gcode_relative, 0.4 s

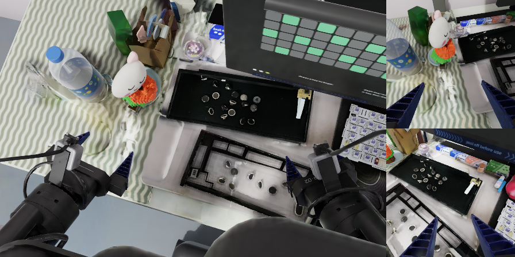R 304 -65 91, 64 50 -58, 62 -79 1, 61. L 211 322 141, 83 -12 -55, -15 -99 -1, 103. Camera 145 38 866, 19 16 -97, 27 -96 -11

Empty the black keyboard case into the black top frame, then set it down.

T1 G91 G1 X12.8 Y46.4 Z-11.0 A-0.4 B0.6 C11.8 S39.4
T2 G91 G1 X-0.6 Y0.3 Z0.1 A0.2 B0.0 C-0.1 S103.4
